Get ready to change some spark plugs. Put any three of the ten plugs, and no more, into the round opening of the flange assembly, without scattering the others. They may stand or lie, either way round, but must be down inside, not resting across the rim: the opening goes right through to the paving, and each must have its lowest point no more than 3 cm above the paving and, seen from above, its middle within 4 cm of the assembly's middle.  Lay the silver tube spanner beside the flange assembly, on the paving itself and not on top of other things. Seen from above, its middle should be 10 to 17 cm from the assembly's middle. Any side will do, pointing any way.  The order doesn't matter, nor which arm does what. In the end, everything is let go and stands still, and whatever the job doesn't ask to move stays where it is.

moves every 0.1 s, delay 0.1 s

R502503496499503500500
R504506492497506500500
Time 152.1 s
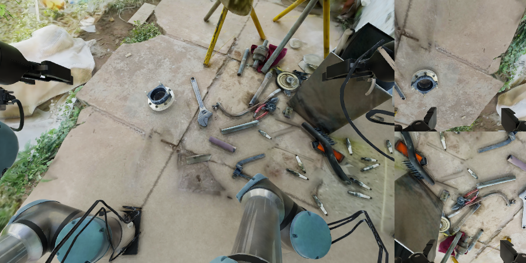C566 R596594332499589546400501498087 L413597328499590544400500499088

R507511483495513500500
R510516476493518500500
R514523467490526501494
R517528459488531502494
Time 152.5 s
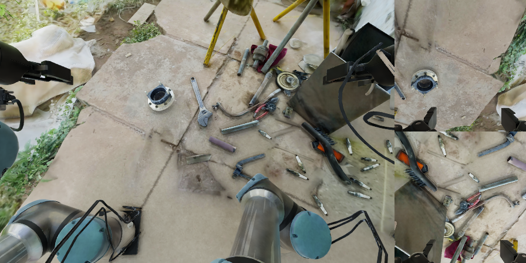C566 R599598327506591540401501512087 L413597328499590544400500499088

R520533452486537504490
R522536447485540505490
R523537444484542507491
R524538443484543508493
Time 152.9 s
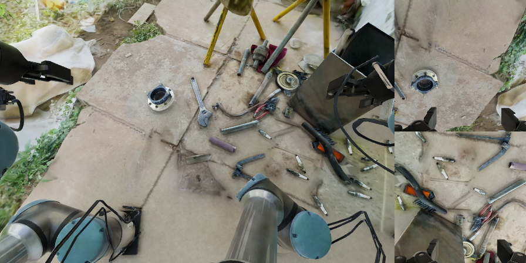C566 R603605317512595528408500539079 L413597328499590544400500499088

R523539442485544510492
R523539442486544511493
R522539442487544512492
R522539442488544513493
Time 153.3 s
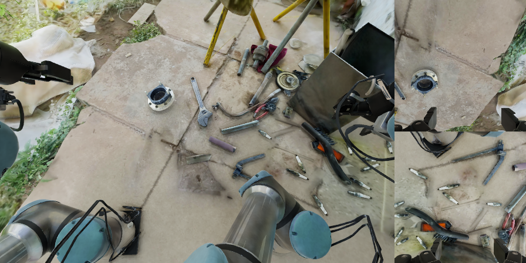C566 R609614303511599512428500569072 L413597328499590544400500499088

R522539442489544514492
R521539442491544515494
R521538443492545516492
R521538443494545517494
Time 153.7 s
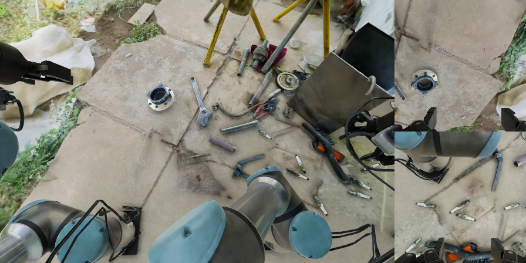C566 R615624288500600500462500593064 L413597328499590544400500499088

R521538444496545517493
R521538444497544518493
R520538445499544518492
R520539445500544518493
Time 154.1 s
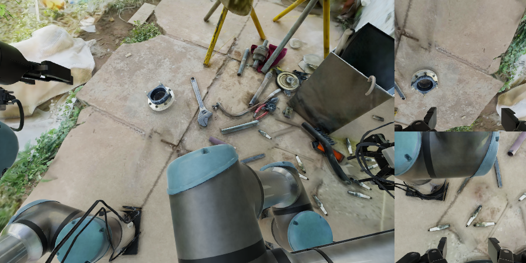C566 R620632276487599499494500600059 L413597328499590544400500499088

R520539445502544518492
R521539446504544518493
R521539446506545517492
R521538446507545517493
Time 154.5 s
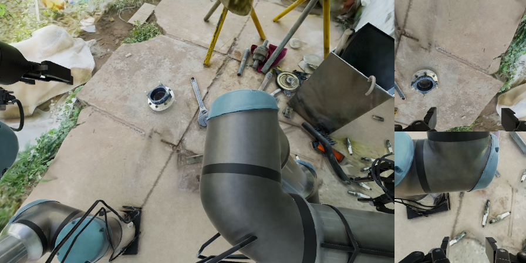C566 R627643261472596510535500594051 L413597328499590544400500499088

R521538446509545516492
R522538446510544515493
R522540448512544514493
R522541449513544513494
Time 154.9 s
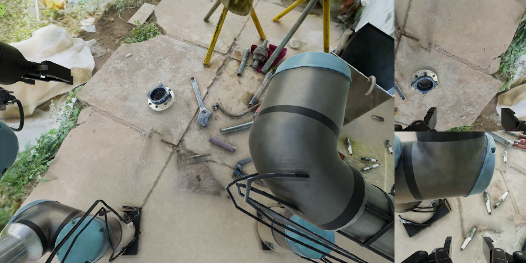C566 R631651250467591526563500578044 L413597328499590544400500499088

R519547456515542512493
R517552463516540512493
R510558478517534511495
R505562492518529510495
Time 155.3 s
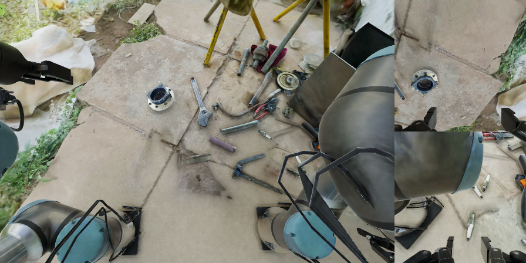C566 R636664239472582550587500549038 L413597328499590544400500499088

R500558505516520508500
R496552513514514506500
R495541516510508504500
R494531516508504503500
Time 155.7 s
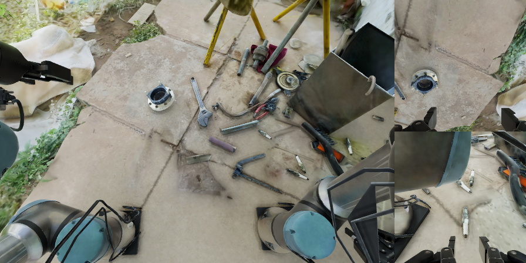C566 R636676240475574563593500537036 L413597328499590544400500499088

R496520512505502502500
R497512508503501501500
R498507504
R499503502
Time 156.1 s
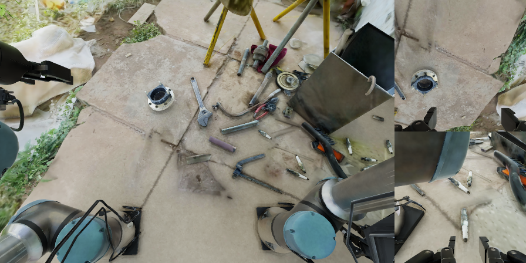C566 R635680243475571566594500535036 L413597328499590544400500499088

R500502501
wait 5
R498505504
R497510509
R494519517500499500500
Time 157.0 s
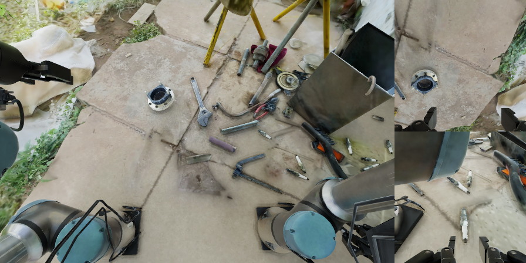C566 R635681243476571566594500535036 L413597328499590544400500499088

R492526523500498501500
R491530526
R490531528
R491527524
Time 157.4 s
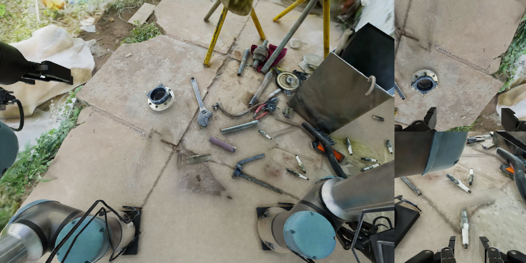C566 R633688249474571566593500536036 L413597328499590544400500499088

R492522520
R494516515
R495512512
R497508508
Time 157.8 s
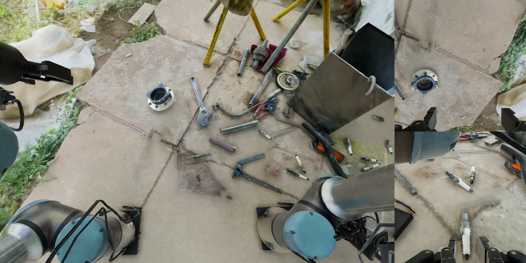C566 R632693253474571566593500537036 L413597328499590544400500499088

R498505505
R499503502
hold
hold
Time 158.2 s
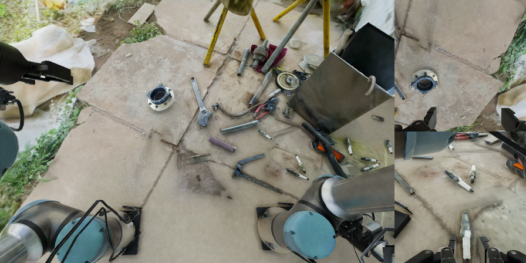C566 R631694255474571566593500537036 L413597328499590544400500499088

hold
hold
hold
R500499500500500500464
R500499500500500500464
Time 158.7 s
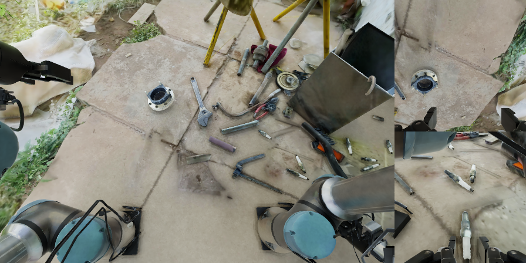C566 R631694255474571566593500537036 L413597328499590544400500499088

R500499500500500500464
hold
R500499500500500499475
R500499500500500499486
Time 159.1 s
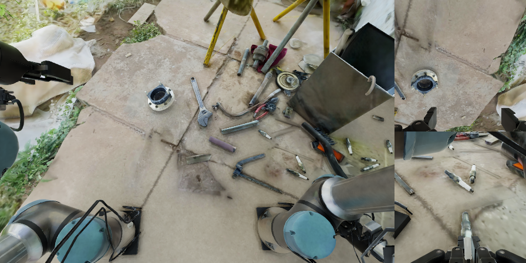C566 R631694255474570566593500537014 L413597328499590544400500499088

R499492501497500498486
R498485502494500497486
R495469505487500495490
R493455508481499493490
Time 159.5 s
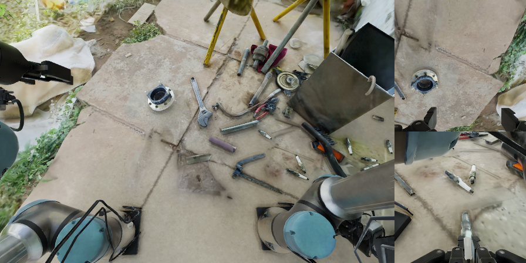C566 R631691255475573564593500537014 L413597328499590544400500499088

R486438515475496490490
R480424521471492487490
R471419533472483486490
R461418544475475486490
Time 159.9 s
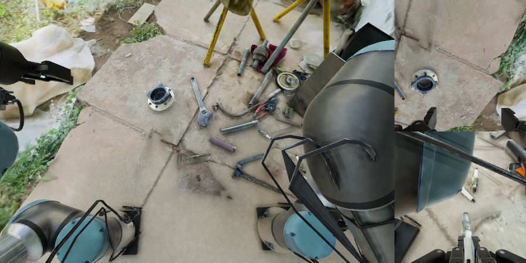C566 R628676258480587546591500541014 L413597328499590544400500499088

R452429555482466488490
R446441561488460491490
R441453563492455493490
R438462562495453494490
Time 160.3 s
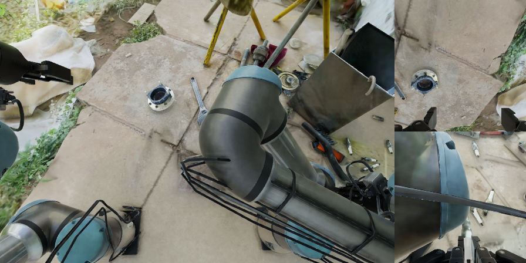C566 R615658274477594524572500569014 L413597328499590544400500499088

R435469561496451494490
R433473560496451494490
R431477559497451494490
R430480558497451493490
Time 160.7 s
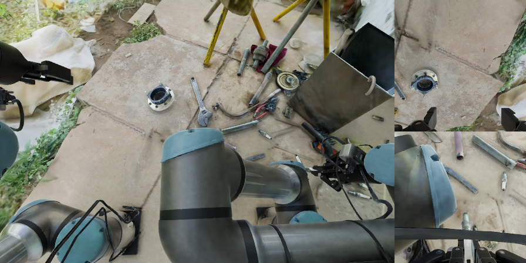C566 R601652287474596512544500590014 L413597328499590544400500499088

R428483557498451493490
R426485556498451492490
R425488555499451491490
R423489555500451490490
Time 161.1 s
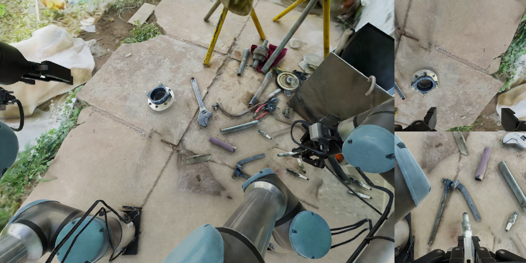C566 R584648300478597500504501600014 L413597328499590544400500499088

R422491555501452490490
R421493555502452490490
R420495554503452490490
R419496554504452490490
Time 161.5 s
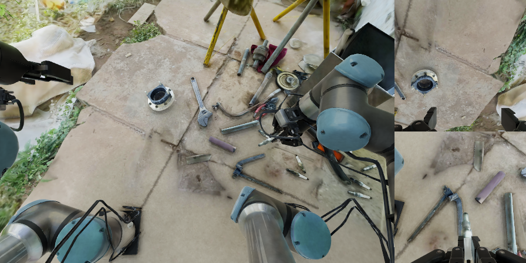C566 R566646313487599494464501593014 L413597328499590544400500499088

R418497553505452490490
R417498553506451490490
R416499552507451491490
R415500552508451491490
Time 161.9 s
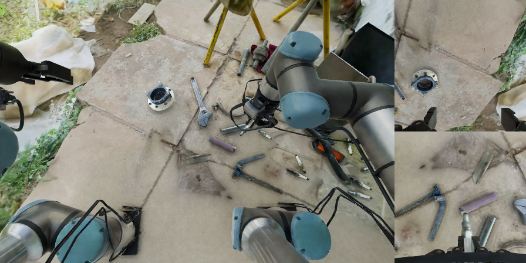C566 R547645326498600495430503572014 L413597328499590544400500499088

R415500552509452492490
R415501552510452493490
R414501551511452494490
R414502551512452495490
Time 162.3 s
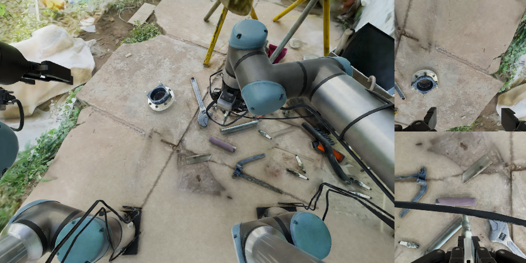C566 R527645338505600503408504539014 L413597328499590544400500499088

R414502551512452497490
R413502551512452498490
R413502551512452499490
R413502551512452500490
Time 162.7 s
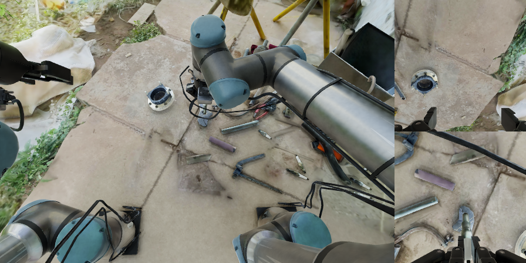C566 R507645350504599515400504500014 L413597328499590544400500499088

R413502551512452501490
R413502551512452502490
R413502551512452504490
R412502551512452505490
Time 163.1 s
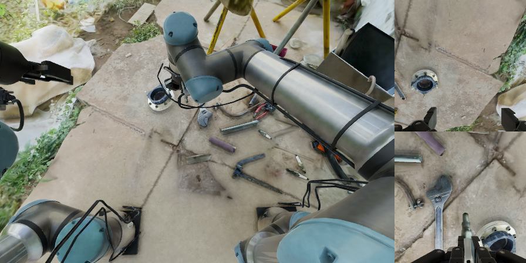C566 R487645362495597525408505461014 L413597328499590544400500499088

R414503550511452506490
R415504548510453507490
R422512544509457507490
R429520540508461507490
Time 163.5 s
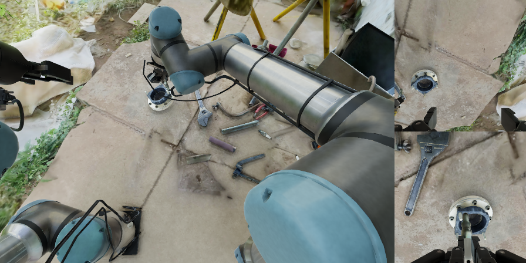C566 R467646374479594528430505429014 L413597328499590544400500499088

R444529531506470506490
R457536524504477504490
R472535516503485503490
R483532510502491502490
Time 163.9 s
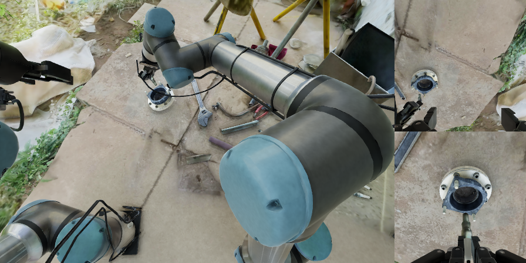C566 R454652382468591526449506414014 L413597328499590544400500499088

R490524505501495501490
R494516503
R497511501
R498507500
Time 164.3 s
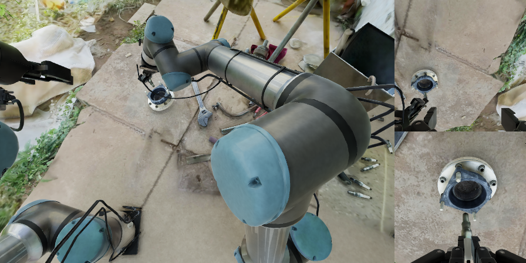C566 R452657383466591526452507412014 L413597328499590544400500499088

R499505499
R499504499
R499504499
R499503499
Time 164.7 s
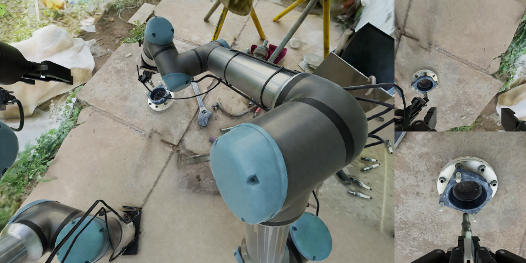C566 R452658383466591525453507412014 L413597328499590544400500499088

hold
hold
hold
hold
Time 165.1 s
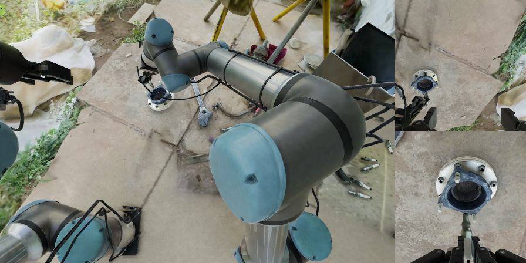C566 R452658383466591525453507412014 L413597328499590544400500499088

hold
R502506502
R503512504
R507525504
R511536503
R513542501
R515545499
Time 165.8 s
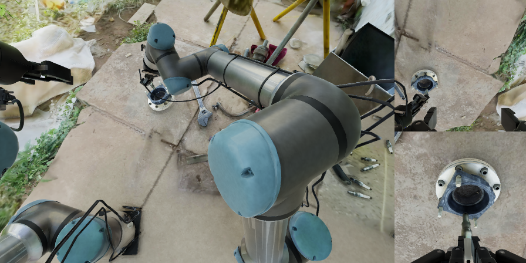C566 R453665383466591525453507412014 L413597328499590544400500499088

R514542498
R513538498
R511532498
R509527498
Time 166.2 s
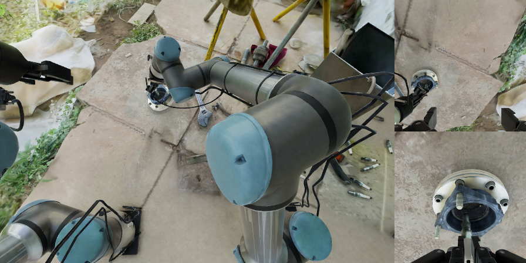C566 R457675383466591525453507412014 L413597328499590544400500499088

R507521499
R506516499
R504510500500500500514
R503506500500500500509
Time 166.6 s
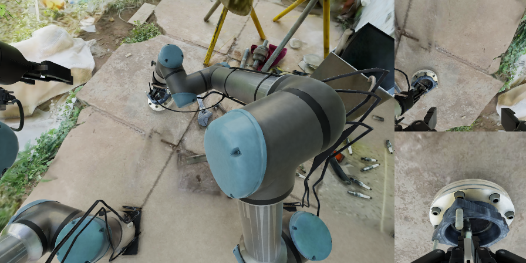C566 R458680382466591525453507412014 L413597328499590544400500499088

R502503500500500500509
R502502500500500500509
R501501500500500500506
hold
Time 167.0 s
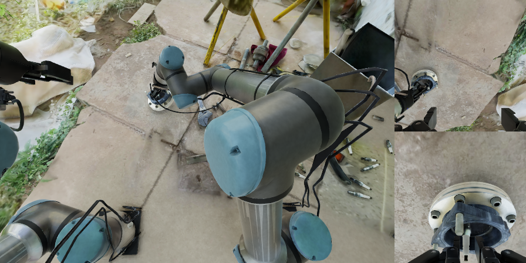C566 R458680382466591525453507412023 L413597328499590544400500499088

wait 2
R498493501
R495485502
R490469503
R485452505
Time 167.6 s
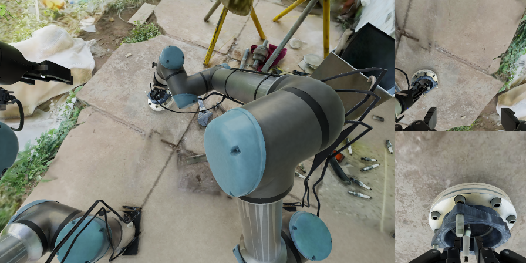C566 R458679383467591525453506412023 L413597328499590544400500499088

R493437501499508498500
R503427496497515496500
R525437487495526493500
R543450479493534491500
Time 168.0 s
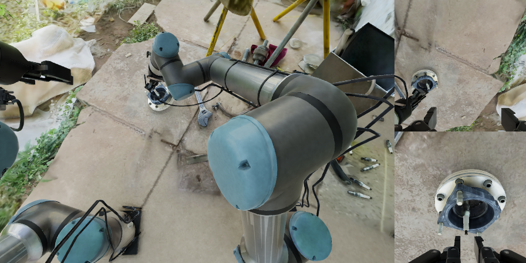C566 R458663382472593526443506418023 L413597328499590544400500499088

R558465472491540490500
R568476468490543490500
R573484465488545491500
R576488464487546492500
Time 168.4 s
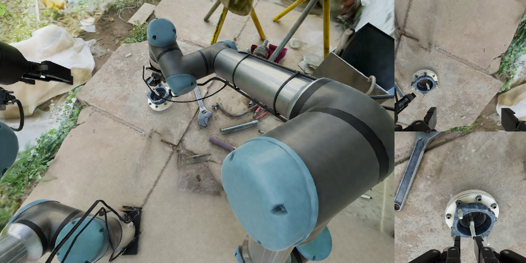C566 R471657376487596525422505438023 L413597328499590544400500499088

R577490464486547493500
R577491464486547494500
R577491464485547496505
R577491463485546497505
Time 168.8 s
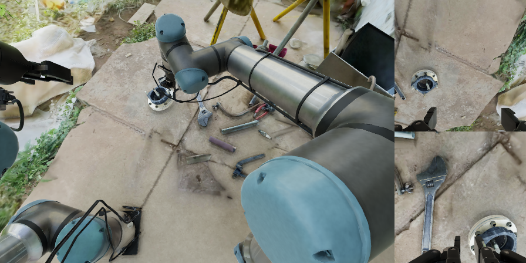C566 R491655367501599514403505476023 L413597328499590544400500499088

R576491463485546499506
R576491463485546500506
R575491463485546502500
R574491463485547504500
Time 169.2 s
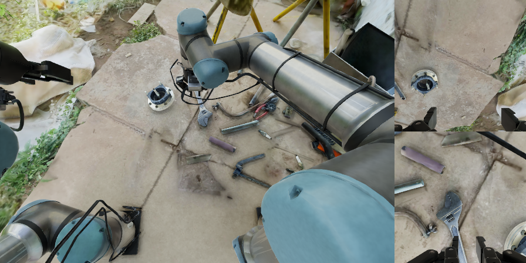C566 R507653359504600502400504509028 L413597328499590544400500499088

R574491463485547505500
R573491463486547507500
R573491464487547508500
R573492464488547509500
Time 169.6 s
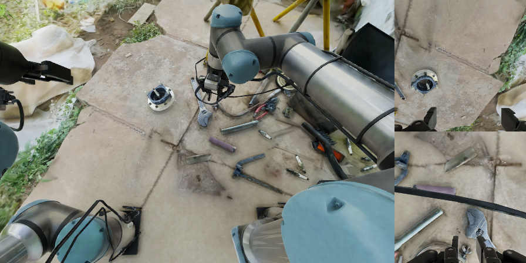C566 R528651350496599488414503550028 L413597328499590544400500499088

R572492464489547510500
R572493464489546511500
R571493465491546512500
R571494465492546513500
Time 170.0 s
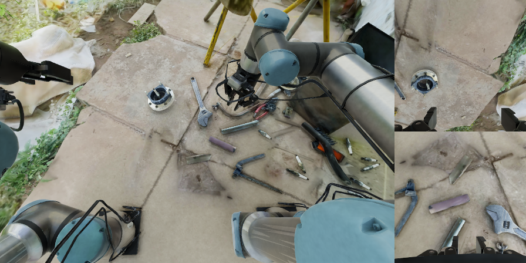C566 R543650343484597483435502576028 L413597328499590544400500499088

R571495466493547514505
R571496466495547515505
R571497467496547515506
R571498467498547515506
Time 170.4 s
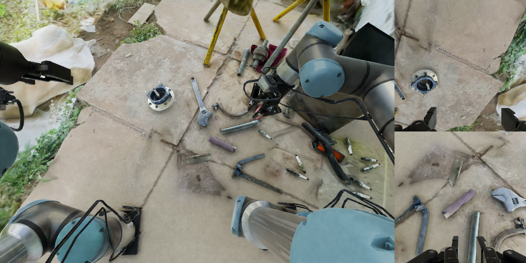C566 R561649335467593488469501595032 L413597328499590544400500499088

R570499467499547515500
R570501468500547515500
R570504468502547514500
R570506469503547514500
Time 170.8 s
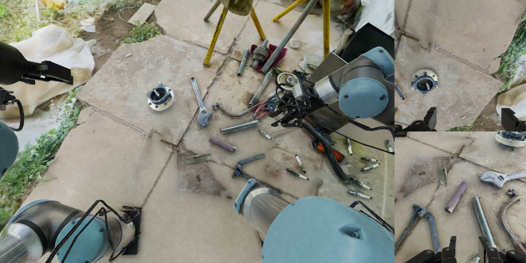C566 R581649326452588505513501599034 L413597328499590544400500499088

R570514470505547513500
R570521470506547512500
R557543479506542511500
R544562487506538510500
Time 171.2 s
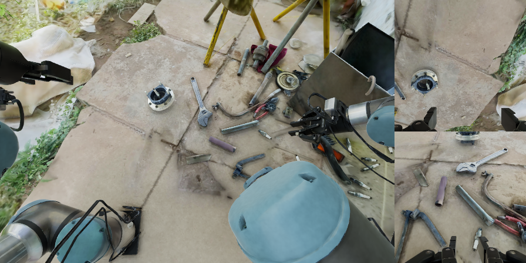C566 R596653320449582525545500589034 L413597328499590544400500499088

R523571499507528509500
R505574508507520509500
R492565514507513509500
R485556517507507508500
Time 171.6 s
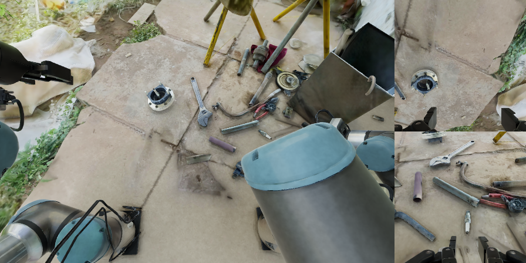C566 R601672320450576542565500576034 L413597328499590544400500499088

R484542515505504507500
R485532513504502506500
R489520509503501504500
R493512505
